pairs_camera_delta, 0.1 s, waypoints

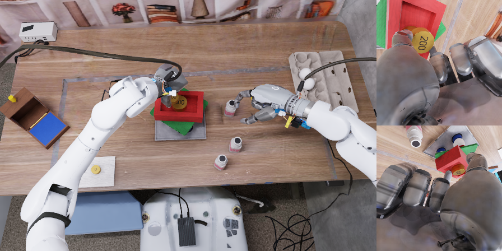R 167 -38 901, -48 45 76, 27 89 -36, 39, tips -53 -139 232, -49 -187 233, -19 -137 131, 1 -142 128, 18 -151 119. L -55 -95 964, -31 23 92, 40 -85 34, 39, tips -81 141 222, -82 192 223, -42 139 132, -21 145 131, -2 149 119. Camera 1036, 0 -37 -93

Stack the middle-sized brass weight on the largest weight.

R: position x=+0 y=-1 z=+0 rotation rx=+0.0 ry=-0.2 rz=+0.4 grip=+3 thumb thumb_x=+0 thumb_y=+0 thumb_z=+0 index index_x=+0 index_y=+0 index_z=+0 middle middle_x=+0 middle_y=+0 middle_z=+0 | L: position x=+18 y=-6 z=-5 rotation rx=+0.3 ry=+0.0 rz=+0.8 grip=-13 thumb thumb_x=+0 thumb_y=-1 thumb_z=+0 index index_x=+0 index_y=+0 index_z=+0 middle middle_x=+0 middle_y=+0 middle_z=+0
